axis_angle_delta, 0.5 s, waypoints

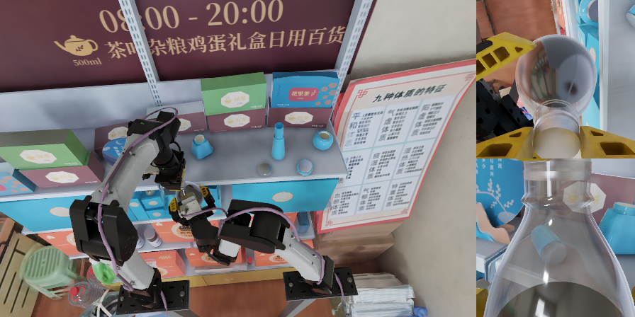R 283 138 48, 94 34 2, 33 -93 15, 86. L 291 153 131, 2 -10 -99, 99 -15 3, 27. Camera -153 -19 867, 57 -2 -82, -7 -100 -3

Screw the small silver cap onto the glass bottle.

right position: 0.0 0.1 0.6; rotation: 0.86 -0.48 0.15 1.9; gripper: 4.5
left position: -0.1 -0.1 -0.2; rotation: 0.02 -0.10 -0.99 56.3; gripper: 2.5
